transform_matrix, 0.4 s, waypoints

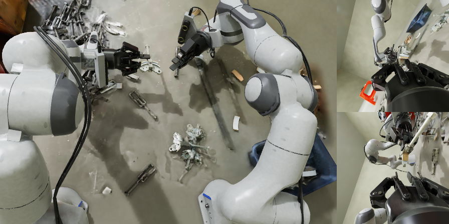R 496 -97 179, -68 71 18, -25 0 -97, 38. L 517 3 155, 0 -100 0, -50 0 -86, 31. Camera 120 109 1047, 22 -20 -96, -4 -98 19
right matrix: 0.692 -0.248 -0.678 0.496 0.701 0.004 0.713 -0.097 -0.175 -0.969 0.176 0.179; gripper: 0.038
left matrix: -0.863 -0.505 0.001 0.517 0.000 -0.002 -1.000 0.003 0.505 -0.863 0.002 0.155; gripper: 0.031

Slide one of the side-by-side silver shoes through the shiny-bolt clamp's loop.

right matrix: 0.673 -0.247 -0.697 0.473 0.717 -0.012 0.697 -0.151 -0.180 -0.969 0.169 0.209
left matrix: -0.888 -0.451 -0.089 0.522 0.058 0.081 -0.995 -0.006 0.456 -0.889 -0.046 0.142; gripper: 0.000
